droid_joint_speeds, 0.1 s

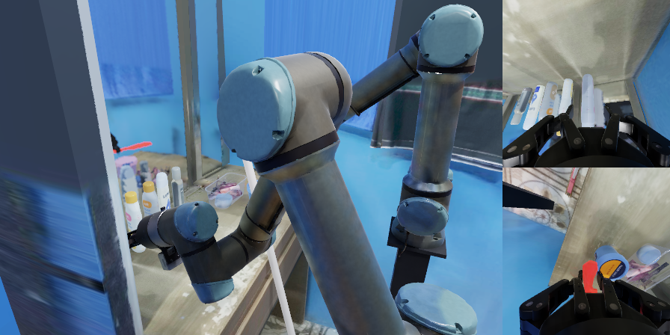R joints 86 -87 129 -145 -112 59, 464 -284 104, 18 -39 -91, 91 42 0, 34. L joints 73 -59 125 -217 -90 0, 668 220 123, 83 -24 -50, 28 96 0, 67. Camera 92 791 645, 36 -84 -41, -92 -40 0

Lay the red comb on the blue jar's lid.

[0.13, 0.15, -0.22, 0.25, -0.08, 0.39, 1.00, 0.00, 0.00, 0.00, 0.00, 0.00, 0.00, 0.23]
